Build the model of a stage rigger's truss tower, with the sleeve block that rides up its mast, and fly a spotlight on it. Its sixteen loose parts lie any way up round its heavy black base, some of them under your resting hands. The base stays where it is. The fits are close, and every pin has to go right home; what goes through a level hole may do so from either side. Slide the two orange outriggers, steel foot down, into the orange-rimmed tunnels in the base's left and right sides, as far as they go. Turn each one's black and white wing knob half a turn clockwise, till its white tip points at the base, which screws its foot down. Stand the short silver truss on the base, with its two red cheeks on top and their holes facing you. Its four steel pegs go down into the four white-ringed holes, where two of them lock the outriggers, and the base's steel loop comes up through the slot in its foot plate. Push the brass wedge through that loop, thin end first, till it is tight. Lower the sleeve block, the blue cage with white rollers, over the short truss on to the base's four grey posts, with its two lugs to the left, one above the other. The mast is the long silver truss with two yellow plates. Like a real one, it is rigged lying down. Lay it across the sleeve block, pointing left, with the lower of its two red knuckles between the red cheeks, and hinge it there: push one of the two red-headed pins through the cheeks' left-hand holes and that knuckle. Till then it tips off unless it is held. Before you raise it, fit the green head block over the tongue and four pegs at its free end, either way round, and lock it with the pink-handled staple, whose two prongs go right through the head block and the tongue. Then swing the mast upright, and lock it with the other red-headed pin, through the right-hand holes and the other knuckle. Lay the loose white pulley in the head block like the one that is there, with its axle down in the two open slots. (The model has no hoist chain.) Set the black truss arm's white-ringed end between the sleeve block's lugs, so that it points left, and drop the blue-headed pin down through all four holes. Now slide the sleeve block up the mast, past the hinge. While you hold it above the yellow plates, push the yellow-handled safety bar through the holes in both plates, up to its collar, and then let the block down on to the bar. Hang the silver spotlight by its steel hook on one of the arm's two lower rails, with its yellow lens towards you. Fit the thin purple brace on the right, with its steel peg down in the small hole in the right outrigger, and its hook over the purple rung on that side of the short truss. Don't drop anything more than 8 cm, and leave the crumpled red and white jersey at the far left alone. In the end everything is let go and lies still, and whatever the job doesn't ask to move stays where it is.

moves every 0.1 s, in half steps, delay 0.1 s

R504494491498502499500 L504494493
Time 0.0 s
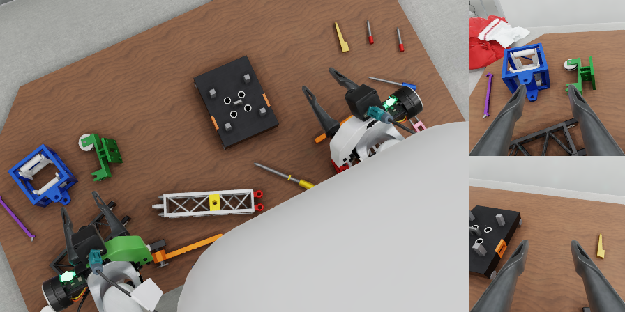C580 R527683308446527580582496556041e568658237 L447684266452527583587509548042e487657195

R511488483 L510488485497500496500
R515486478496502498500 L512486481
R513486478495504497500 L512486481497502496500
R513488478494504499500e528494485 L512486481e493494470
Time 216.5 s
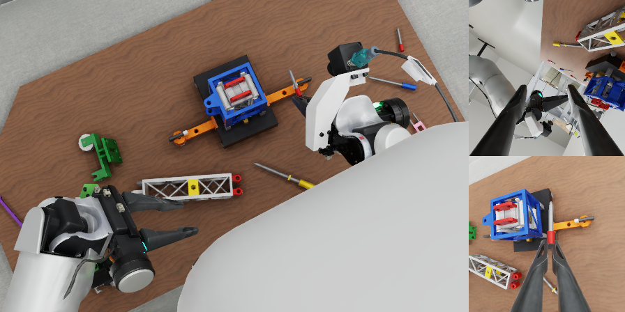C580 R518673299455571554589535529005e564658242 L484670259577563509454545577040e450639210

R482500487 L496508507511522528500
R482502487498498504495 L493508505510524529500
R482502487497498505495 L493508505509524531500
R482502487497498505495e504500502 L492508507509522531500
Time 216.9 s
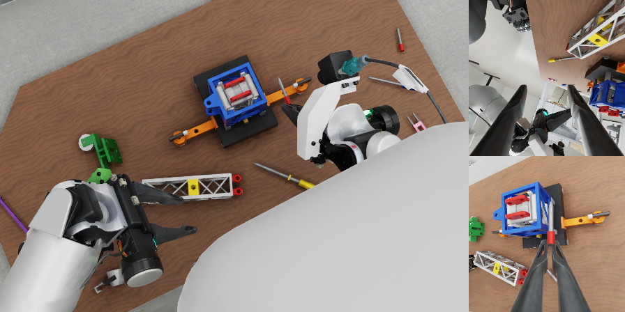C580 R515673296452570552588538530005e563658241 L483672260563578502460530587040e448634215

R483502485499496506495e505500503 L496508507508522529500
R484500488 L496508507508522529500
R484504488498496504495 L496508507509522531500
R480504490497498505495 L496510507507520530500
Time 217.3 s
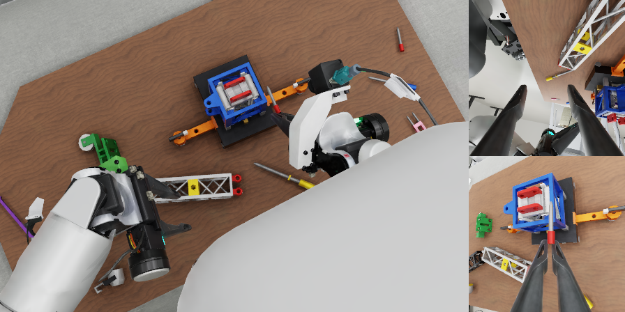C580 R512673294448569551586541532005e563658240 L482674261544590499469516594040e448632219

R480506490499498506495 L496510507507520530500
R480506490499496506495 L496508507507520530500e502480528
R481508488497496505495 L496510507507520530500e503474530
R481506488497496505495 L493510510506520532500
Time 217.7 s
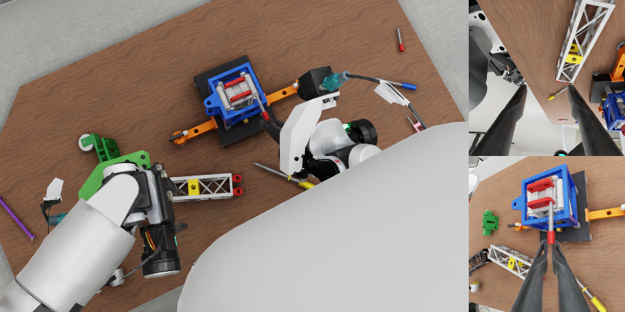C580 R508675292445568549584544533005e562658239 L481677262522597499480506598040e450630223

R481506488499496506495e504500506 L495514511505518531500
R482506491499496506495e505500507 L493516514505518531500
R488504497 L493516514503510517500e510486525
R493500496 L495516511e504482520
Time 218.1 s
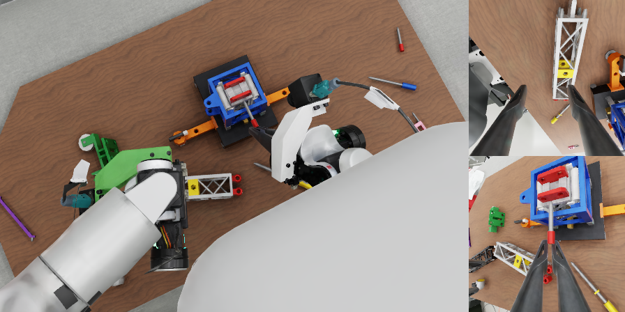C580 R505676290442566547581547534005e562658240 L479680264501600501492499600040e452629228

R495500497 L489514513
R496500498501500503495 L495514511
R496500498 L496512507
R496500498e506500510 L497512505e504484515
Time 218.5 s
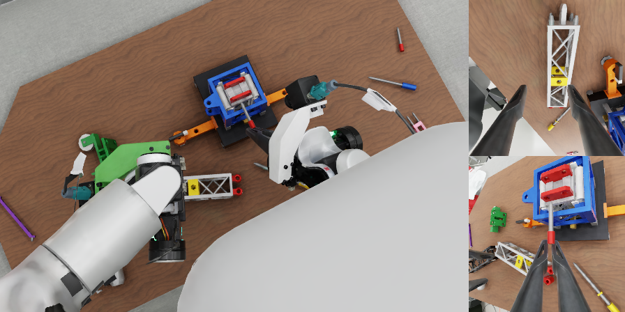C580 R504676290441566547581548534005e562658239 L478683267500600501493499600040e453627231

R496500498e506500510 L497512505e505480518
R497500501 L493506510
R496500500499498502495 L496508507
L497508505
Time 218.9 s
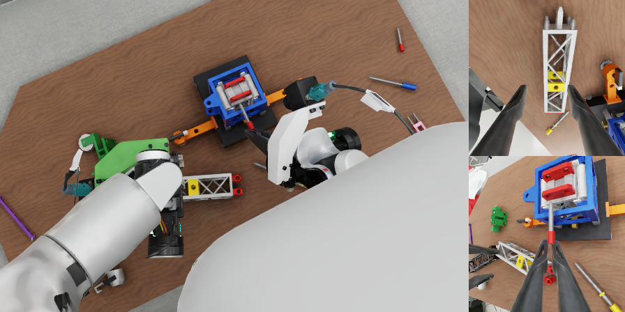C580 R504676289440565547580549534005e562658240 L477685268500600501493499600040e454625233

L498508504e506484514
R498500499 L498506504e507478517
R496500498 L496502507
L497504505
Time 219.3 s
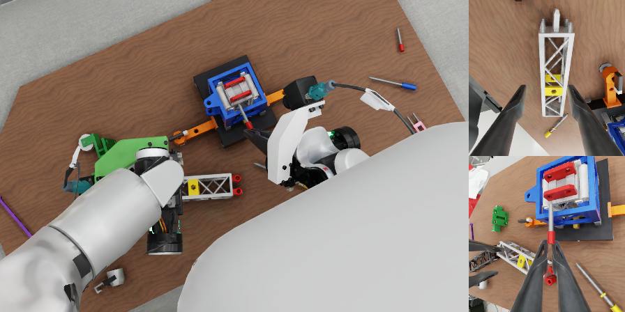C580 R503676289440565546580549535005e562658240 L477686269500600501493499600040e455623235

L498506504
L499506502e507484512
R498502499 L499506502e510480516
L495502506
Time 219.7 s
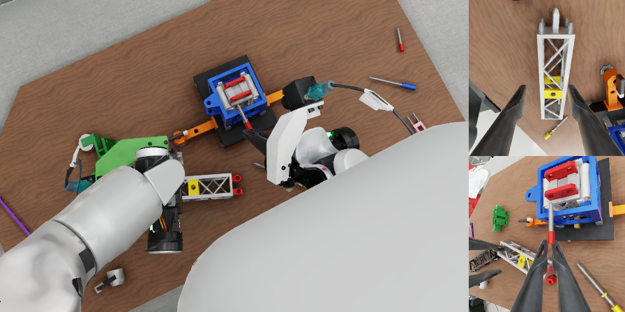C580 R503676289440565546580549535005e562658241 L477688269501600501493499600040e456622237

L497504505
L497504505
L499506502
R498500499 L499506502e511486514
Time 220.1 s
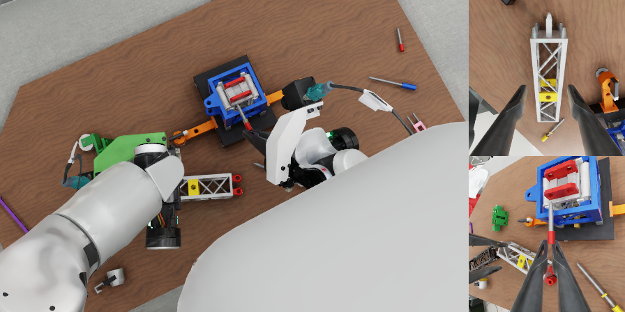C580 R503677289440565546580549535005e562658240 L476688270500600501493499600040e458621238

L499504502e513482515
L496498505
hold
hold
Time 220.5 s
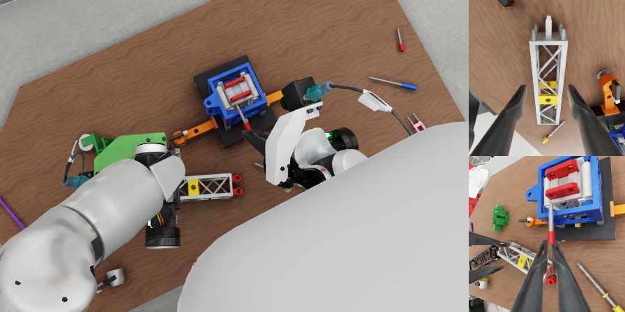C580 R503677289440565546580549535005e562658240 L476689270500600501493499600040e459620240

hold
L499512502
L500524500
L502526496
L501524498
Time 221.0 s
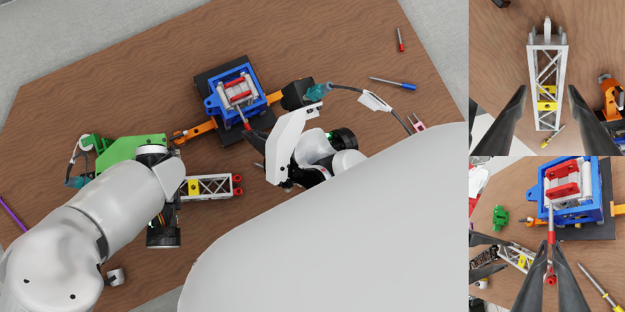C580 R503677289440565546580549535005e562658240 L476692270500600501493499600040e460621240

L500524500e519506512
L501520498e519502512
L499510502
L500508500
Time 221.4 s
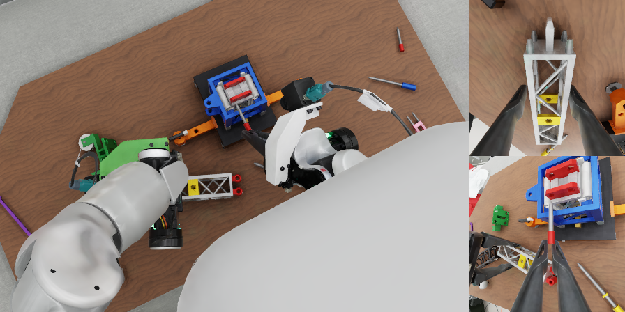C580 R503677289440565546580549535005e562658240 L476696270500600501493499600040e463623241

L500506500
hold
L500502500499502502460
L501502498499502502460
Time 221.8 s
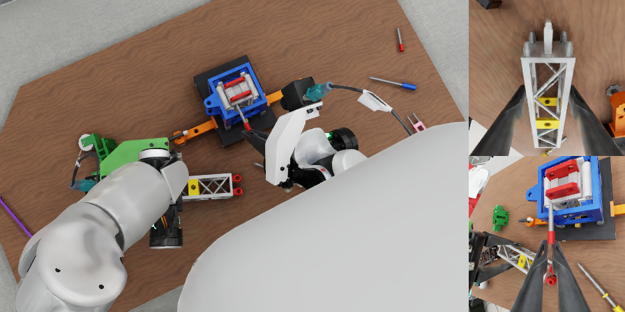C580 R503677289440565546580549535005e562658240 L476697271500600501493499600036e463624241

L501502498500500500469
L501502498500500500469
L501500498500500500469
L501492498
L501484498
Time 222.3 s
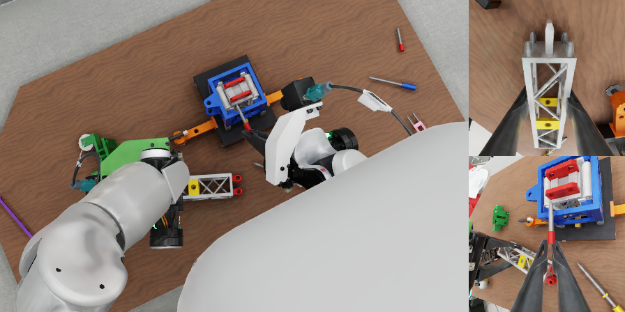C580 R503677289440565546580549535005e562658240 L476697270500600501493499600032e463623241

L498476504
L500472504
L500468504
L499468502
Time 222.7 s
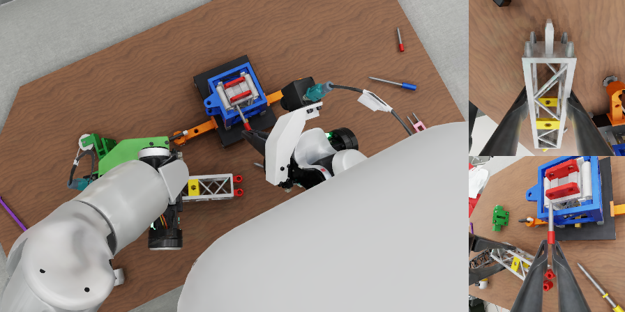C580 R503677289440565546580549535005e562658240 L476692270500600501493499600032e461620241

L499476502
L498488504
L500494504
L501496503
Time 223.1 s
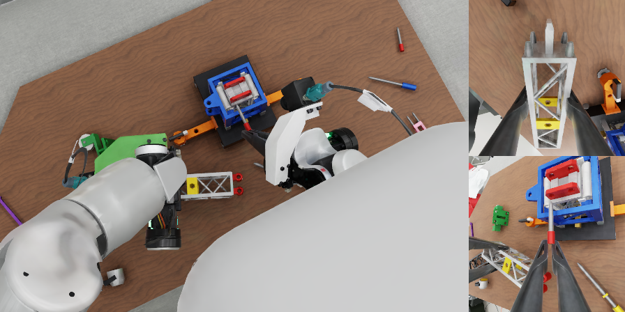C580 R503677289440565546580549535005e562658240 L476689270500600501493499600032e460617241

L499498502
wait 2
L503488499
L504476495
L504472495
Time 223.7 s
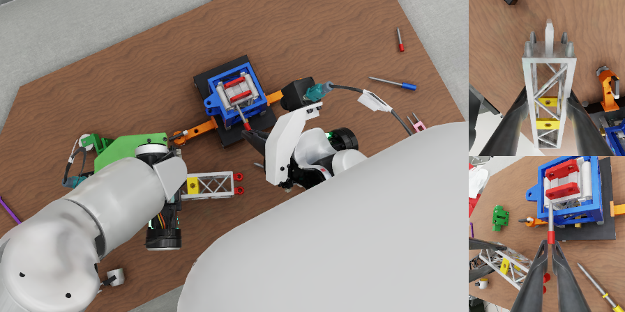C580 R503677289440565546580549535005e562658240 L476687270500600501493499600032e459616241

L503472495
L504472495
L504472495499498497490
L504470495
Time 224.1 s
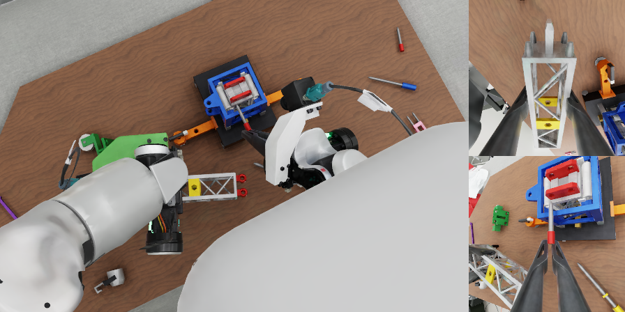C580 R503677289440565546580549535005e562658240 L477681269500600501493499600032e457611240

L504470495499498497490
L504472495499496497490
L504472495499496497490
L504482497
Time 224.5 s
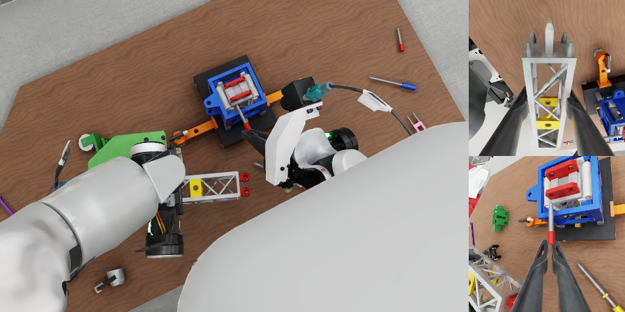C580 R503677289440565546580549535005e562658240 L478675267502600500491500600032e456607239

L504482497495490488490
L506476496491480478490
L502482501495484484490
L500488500495484484490
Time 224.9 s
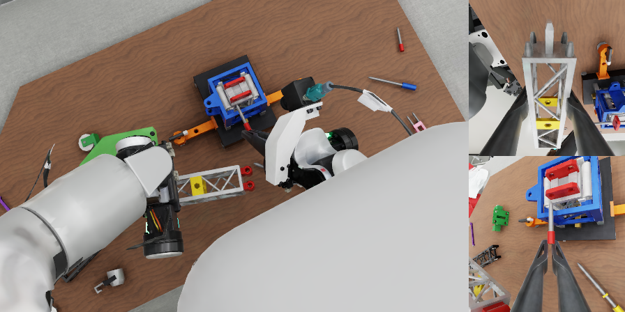C580 R503677289440565546580549535005e562658240 L479671267512599496482506598032e454605237

L504486497489478477490e495490496
L503486499486476473490e495492496
L502484501487476476490
L503486499486474475490
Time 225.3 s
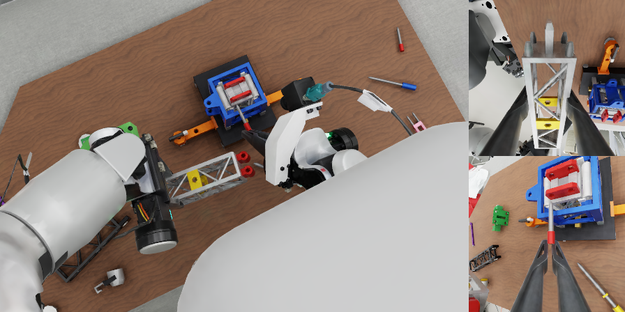C580 R503677289440565546580549535005e562658240 L480668266530595492469518594032e453604236

L504486500486476475490
L503486499486476475490
L503486499484476474490
L503488499483476476490
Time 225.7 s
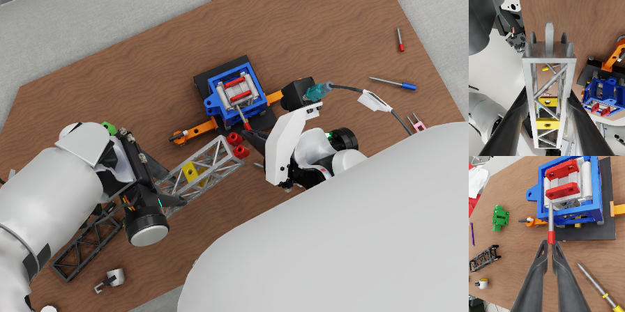C580 R503677289440565546580549535005e562658240 L481664266549587489458535584032e451605234

L503490499482476478490
L501488498480478477490
L503488499482476473490
L504490500482476473490
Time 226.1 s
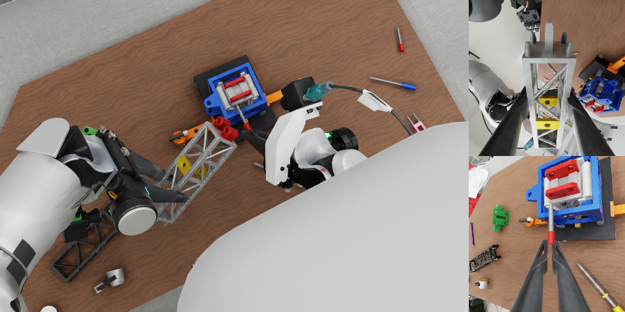C580 R503677289440565546580549535005e562658240 L482661266565575488452553570032e449610232

L502490501480478477490
L502490501478478476490
L502490501478478476490
L502490501478480476490e497530487
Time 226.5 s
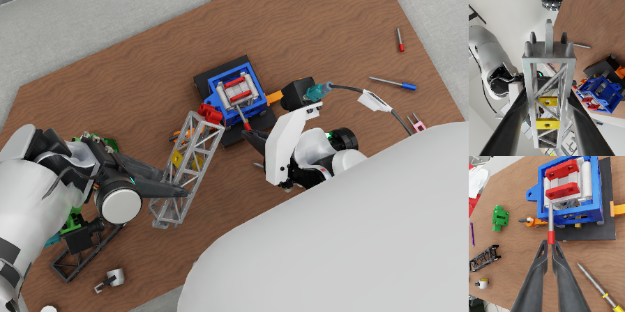C580 R503677289440565546580549535005e562658240 L483659267580560490454571553032e448614230

L502490501478480476490e496534485
L502492501477478475490
L502492501476480477490
L501492503476480477490
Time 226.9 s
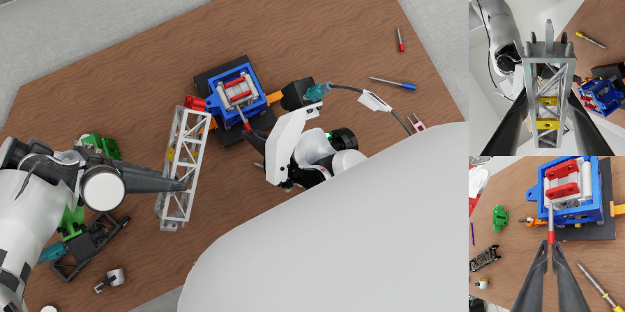C580 R503677289440565546580549535005e562658240 L483656267590543494461586533032e448619228

L501492503477482475490
L504492502477482475490
L504492502476482477490
L501492503476484477490e502526487
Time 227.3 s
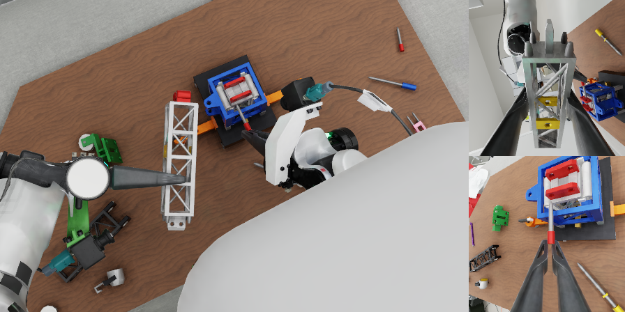C580 R503677289440565546580549535005e562658240 L484654268597526501474596513032e448622227

L501492503477484475490e503526488
L501494503475484474490
L499494502474484476490
L501496503475486474490
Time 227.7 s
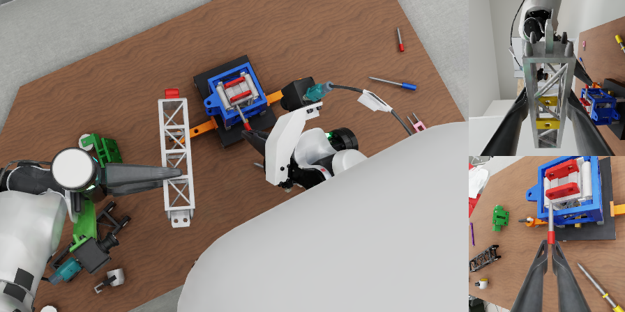C580 R503677289440565546580549535005e562658240 L484652269599509510492599493032e449626225

L501496503475486474490
L500494504475486474490
L500494504475486474490
L501496503475488474490
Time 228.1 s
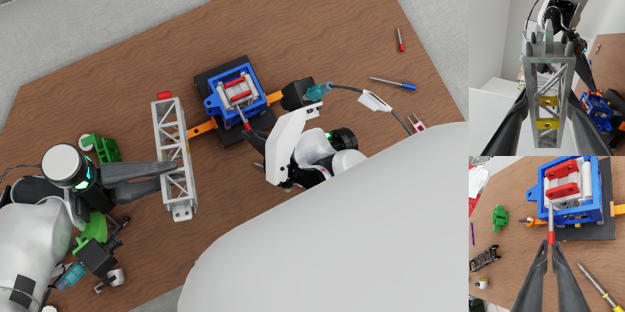C580 R503677289440565546580549535005e562658240 L484651270598493520512596475032e449629223

L501496503476490472490
L500496504474488472490
L500496504474488472490
L500496504476490472490
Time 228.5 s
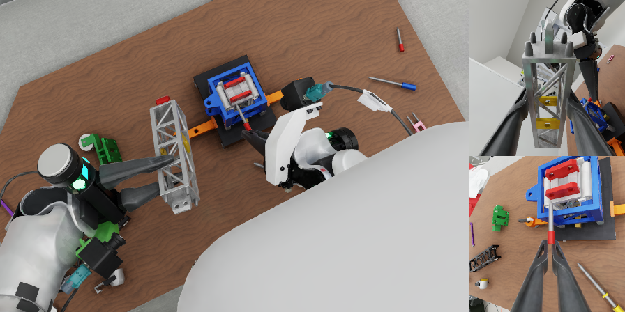C580 R503677289440565546580549535005e562658240 L483650271592478532534585460032e449632221

L500496504476490472490
L500498504477490471490
L498498504477490471490
L501498503477492471490
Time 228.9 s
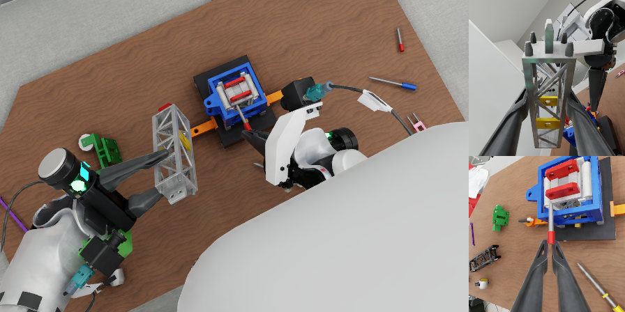C580 R503677289440565546580549535005e562658240 L483649272583466544554568450032e450634219

L500498504477492471490
L500500504477492471490
L498500504477492469490e508520479
L498500504477492469490e509522478
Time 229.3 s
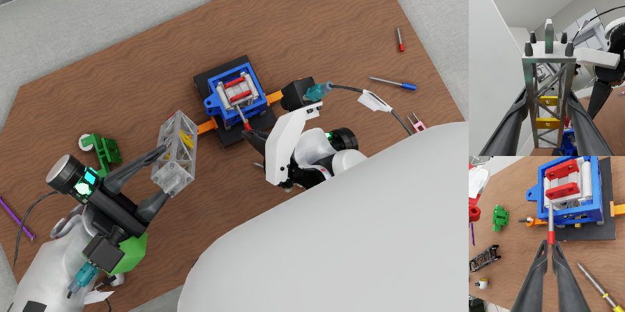C580 R503677289440565546580549535005e562658240 L483648273572458555569545444032e450636216

L500500504477492469490
L499500506479492470490
L497502505480492468490
L500502504480492468490
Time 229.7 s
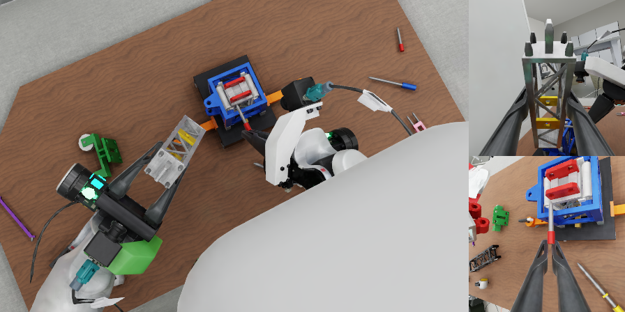C580 R503677289440565546580549535005e562658240 L482648275558453567580519444032e452640213

L502502505480492468490
L499502506481492466490
L500502504481494466490
L500502504481494466490
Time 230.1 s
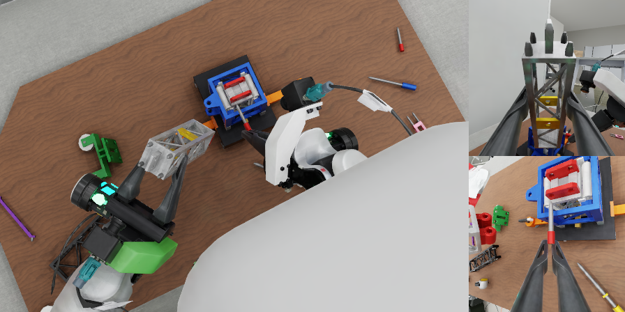C580 R503677289440565546580549535005e562658240 L481649276541451577585491448032e453642211

L499504506484492465490
L499504506484492465490
L501504507484492465490
L499504506485492466490
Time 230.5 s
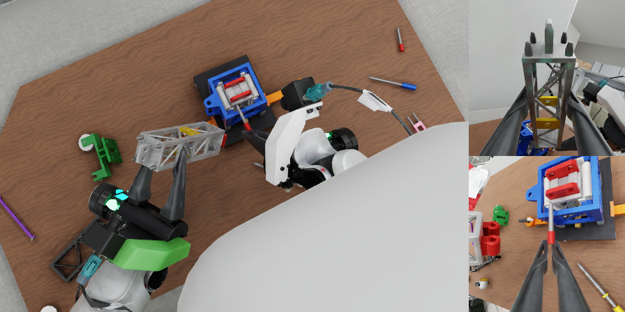C580 R503677289440565546580549535005e562658240 L481650278524454585582463456032e455644209

L499504506485492466490
L499506506485490466490
L499506506485490466490
L499506506486490464490
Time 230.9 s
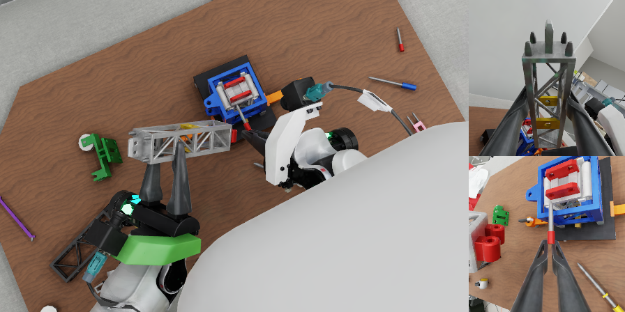C580 R503677289440565546580549535005e562658240 L480651279507459591573439467032e457647208

L499506506486490464490e522518491
L501508507488490465490e525518490
L499508506489488463490
L499508506489488463490
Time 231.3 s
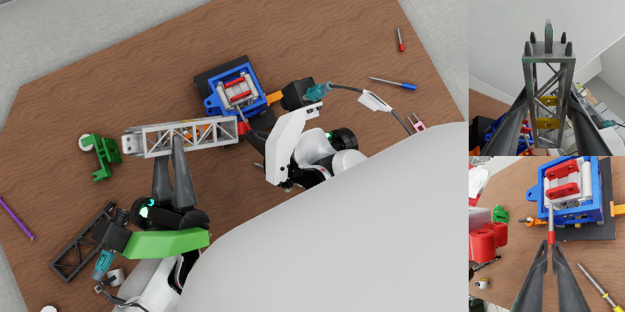C580 R503677289440565546580549535005e562658240 L479652281490469595556420479032e461650206

L497508505488488465490
L499508506490488466490
L499508506491488464490
L498510508491486464490
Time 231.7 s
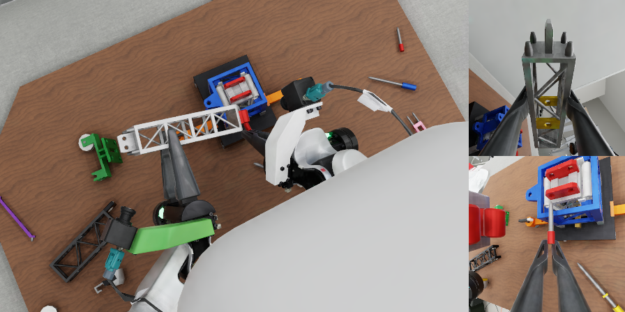C580 R503677289440565546580549535005e562658240 L479654282475481595535407491032e466652207

L497512510491486464490
L497516512493486465490
L496518513492486467490
L498512508496492480490
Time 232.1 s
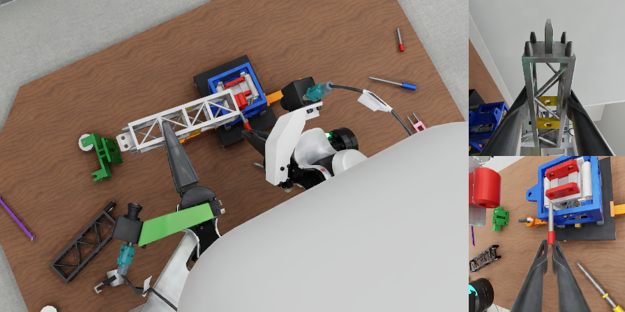C580 R503677289440565546580549535005e562658240 L478657284462496593511401500032e471654208

L499512506500496496490
L498516508
L497514510
L497514510
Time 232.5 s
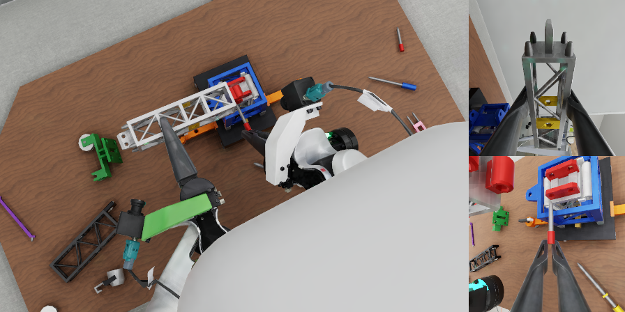C580 R503677289440565546580549535005e562658240 L477661286459499591506400501032e473655210

L499512511
L500510509
L498510508
L499510506
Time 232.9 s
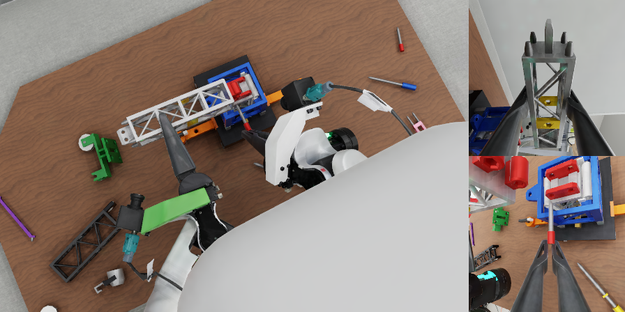C580 R503677289440565546580549535005e562658240 L476663288459498591506400501032e474655211

L501508507
L501508507
L500506504
L500506504
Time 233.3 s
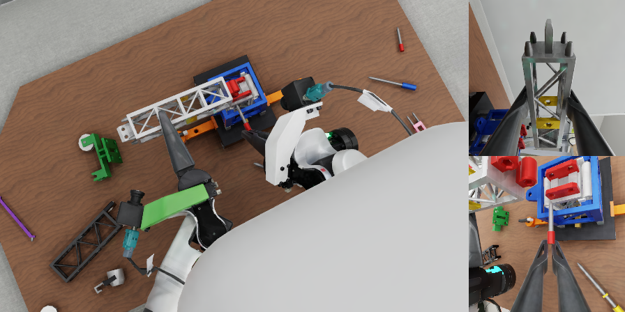C580 R503677289440565546580549535005e562658240 L476665289459498591506400501032e474654213

L500506504
L502504505
L503504504
L501504503
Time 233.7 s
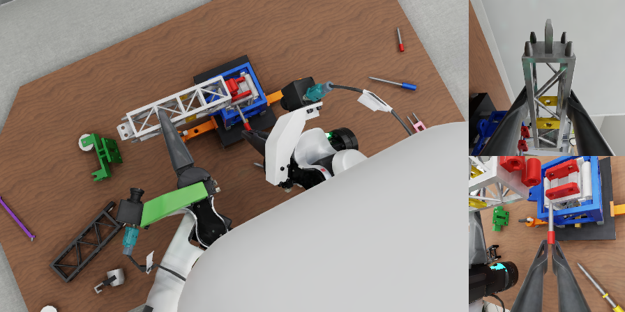C580 R503677289440565546580549535005e562658240 L476666290459499591506400501032e475654213

L500504504
L500504504
L500504504
L500506504
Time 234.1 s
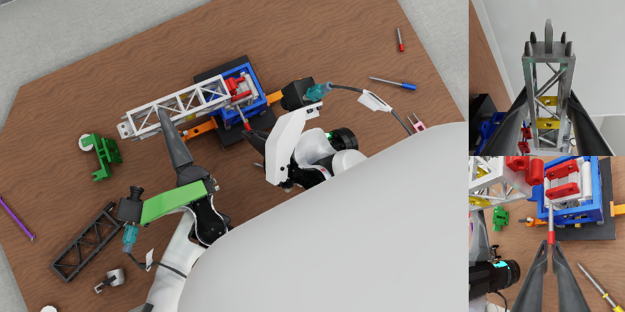C580 R503677289440565546580549535005e562658240 L475667291459499591506400501032e475654214

L502504505
L501504503
L501502503
hold
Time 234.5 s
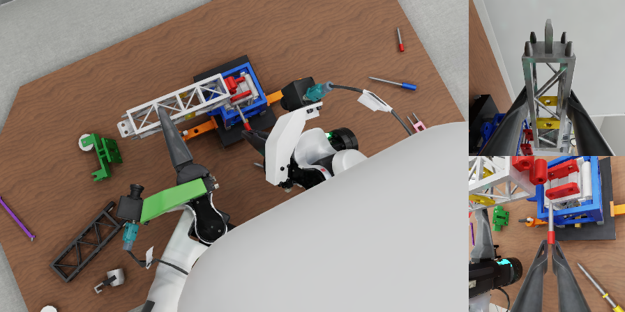C580 R503677289440565546580549535005e562658240 L475668291459498591506400501032e476654215

hold
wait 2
L502504501
L500506500
L500506500
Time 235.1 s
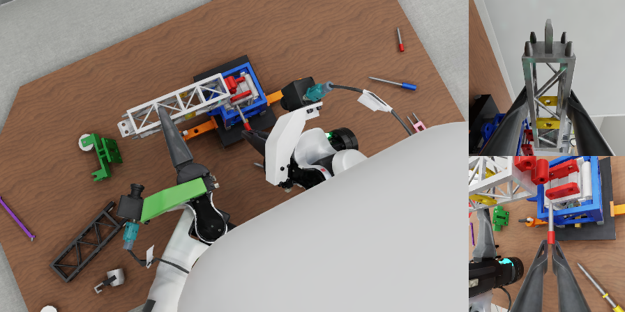C580 R503677289440565546580549535005e562658240 L475669291459498591506400501032e476654215

hold
hold
hold
hold
